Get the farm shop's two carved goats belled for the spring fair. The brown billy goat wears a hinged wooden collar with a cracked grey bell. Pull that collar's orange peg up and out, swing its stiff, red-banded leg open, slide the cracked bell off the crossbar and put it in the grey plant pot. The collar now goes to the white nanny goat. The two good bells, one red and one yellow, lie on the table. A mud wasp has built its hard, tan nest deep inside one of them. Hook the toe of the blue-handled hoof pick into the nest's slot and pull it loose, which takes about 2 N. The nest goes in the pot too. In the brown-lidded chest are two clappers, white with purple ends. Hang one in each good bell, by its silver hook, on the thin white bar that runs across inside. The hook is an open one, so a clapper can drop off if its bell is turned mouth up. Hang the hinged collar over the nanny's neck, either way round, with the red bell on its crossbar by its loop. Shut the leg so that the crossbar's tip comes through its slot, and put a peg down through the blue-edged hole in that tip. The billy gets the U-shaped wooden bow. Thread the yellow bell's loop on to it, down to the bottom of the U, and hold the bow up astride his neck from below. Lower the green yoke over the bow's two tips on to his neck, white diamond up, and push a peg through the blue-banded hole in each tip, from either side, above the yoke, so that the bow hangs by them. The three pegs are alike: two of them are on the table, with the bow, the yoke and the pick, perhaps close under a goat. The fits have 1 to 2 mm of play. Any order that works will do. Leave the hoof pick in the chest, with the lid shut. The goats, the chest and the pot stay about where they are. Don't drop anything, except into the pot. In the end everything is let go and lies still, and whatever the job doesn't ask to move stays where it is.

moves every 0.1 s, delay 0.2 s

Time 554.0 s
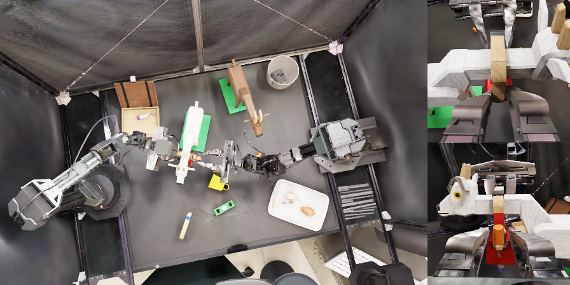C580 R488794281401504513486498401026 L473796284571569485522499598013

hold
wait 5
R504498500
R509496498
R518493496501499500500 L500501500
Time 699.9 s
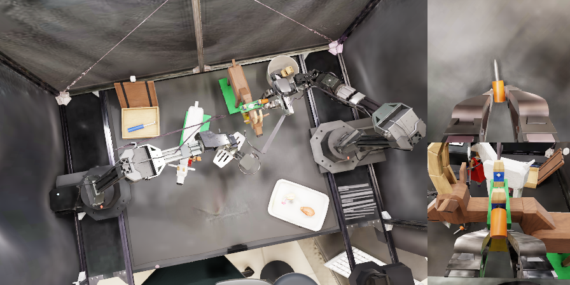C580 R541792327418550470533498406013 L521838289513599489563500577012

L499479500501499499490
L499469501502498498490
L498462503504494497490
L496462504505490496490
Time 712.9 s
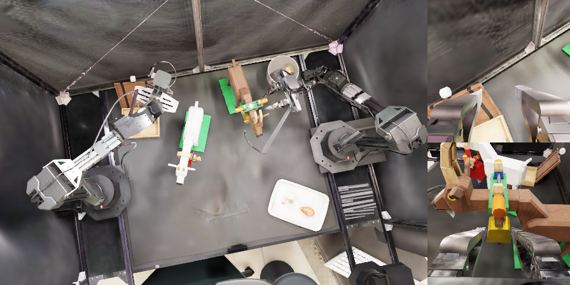C580 R548790330418549470533499406033 L454786345505577563406482529040

R504495503 L466518510500488495500
R501497502 L465519509500488495500
R500497502 L468518509499489495500
R499497501 L470517508499490496500
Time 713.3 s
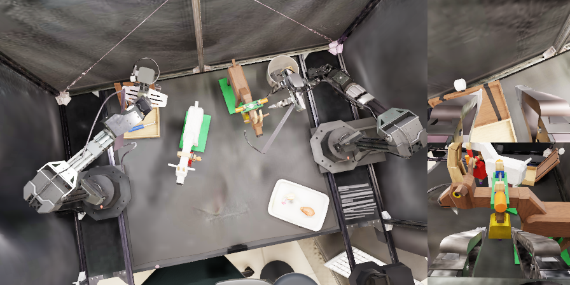C580 R550789330418549470534499406033 L442790349502576565402490515040

R499497501 L475516505499492497500
R499497501 L479514504499493497500
R499497501 L482513503499494498500
R499498501 L484513502499495499500
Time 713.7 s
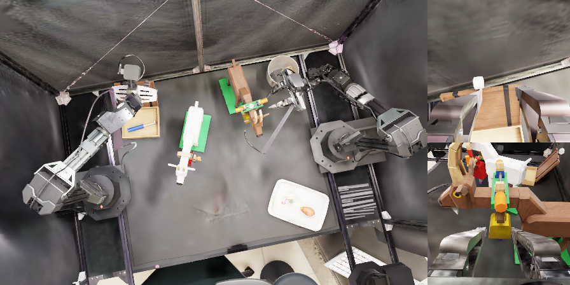C580 R550789330418549470534498406033 L434793352499576565400496504040

R499498501 L488512500499497500500
R499498502 L490511500499498500500
L490510500499497499500
L490511500498497500500
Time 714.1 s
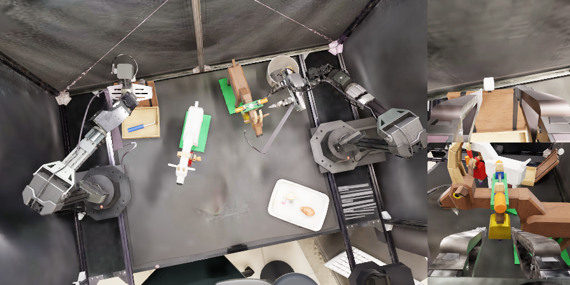C580 R550789330418549470533499406033 L430794353498576565400498499040

L489511500498497500500
L491511499
L494511498
L497510497
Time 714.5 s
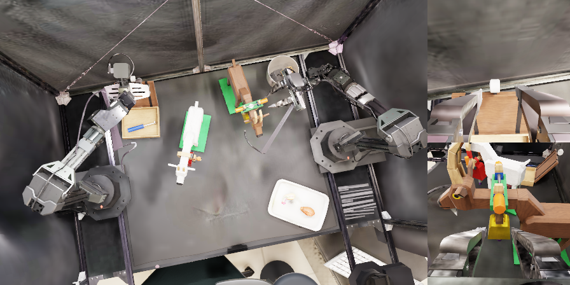C580 R550788331418549470533499406033 L427795354497575566400500496040

L497509497
L497509497
L498508498
L499506499
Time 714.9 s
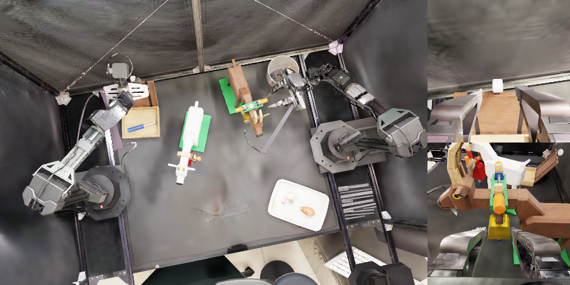C580 R550788331418549470533499406033 L426796354497576565400500496040

L500504499
L500502500
hold
hold
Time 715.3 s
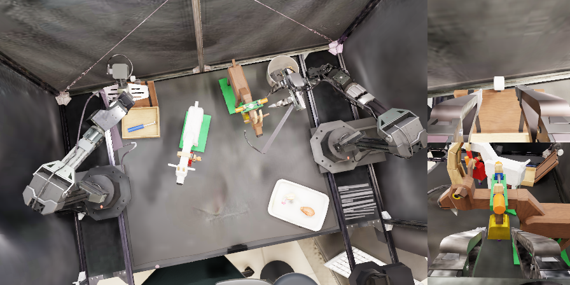C580 R550788331418549470533499406033 L426797354496576564400499495040

hold
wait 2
L500502502
L499505505
L500509508
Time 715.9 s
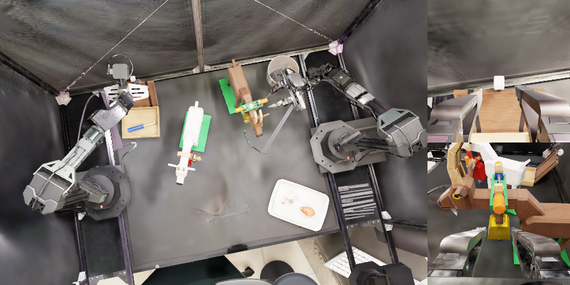C580 R550788331418549470533499406033 L426798354496577564400499495040

L499511510500499499500
L500509511
L500505508
L501502507
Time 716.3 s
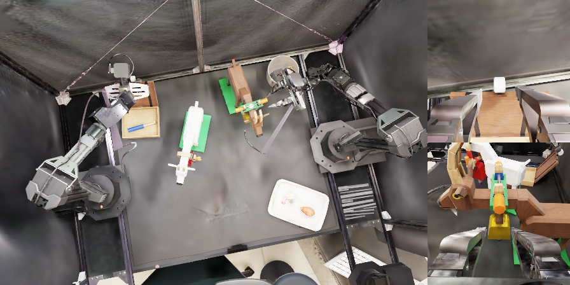C580 R550788331418549470533499406033 L426802356496577563400499495040

L502501508
L501502509
L501501510
L501498508
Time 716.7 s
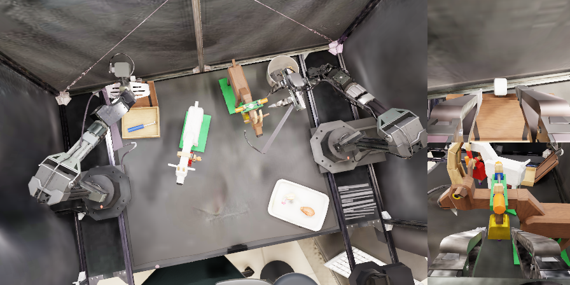C580 R550788331418549470533499406033 L425805358496578563400499495040

L501498507
L501498506
L501497505
L501497504
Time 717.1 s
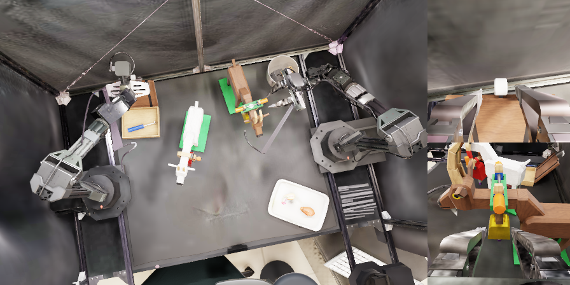C580 R550788331418549470533499406033 L425806359496577563400499495040

L501496504
L501496504
L501495503
L502496503
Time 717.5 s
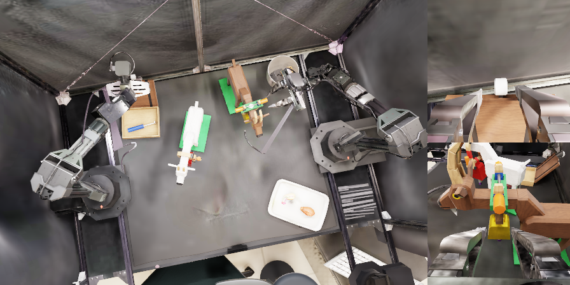C580 R550788331418549470533499406033 L425806359496577563400499495040

L502495503
L501497502
L501499501500500500466
L501499500500500500466
L501499500500500500478
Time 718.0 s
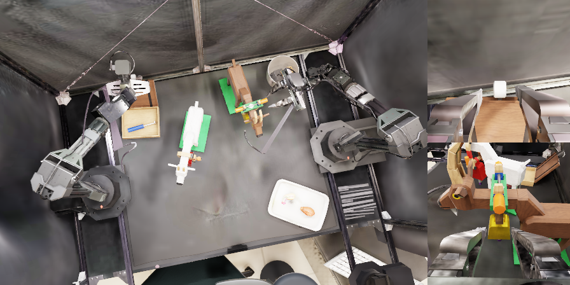C580 R550788331418549470533499406033 L425805360496577564400500495029

L500500499500500500492
L500500500500500500492
L500501500500500500492
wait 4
L501497496
L501495493
L500490485
L501486476
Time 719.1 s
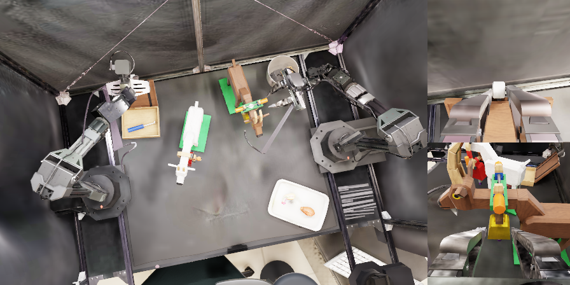C580 R550788331418549470533499406033 L425805360496577564400500494016

L502485470
L502487467
L502490466
L503492465
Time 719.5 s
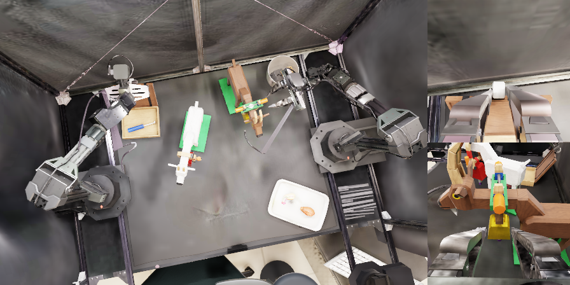C580 R550788331418549470533499406033 L426800352496577564400500494016

L502496464
L501500463
L502503463
L502506464
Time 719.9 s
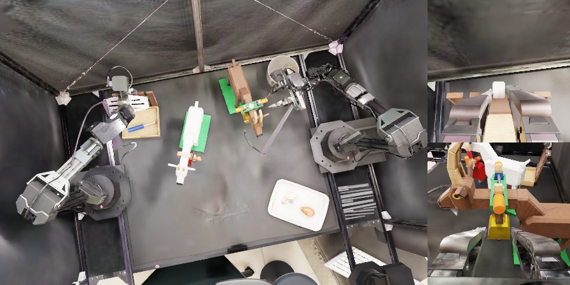C580 R550788331418549470533499406033 L427797341496576565400500494016

L501510464
L502513465
L501516465
L501520466
